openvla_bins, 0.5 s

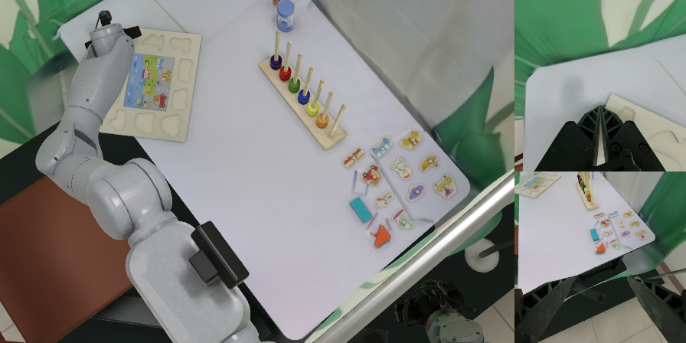R 343 252 1587, -14 -33 93, 97 -24 6, 78. L -375 -351 1922, -18 -27 95, 94 -33 8, 0. Camera 1780, 0 -26 -97

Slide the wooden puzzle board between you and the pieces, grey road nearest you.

128 128 128 128 128 128 254 163 127 128 126 132 140 0
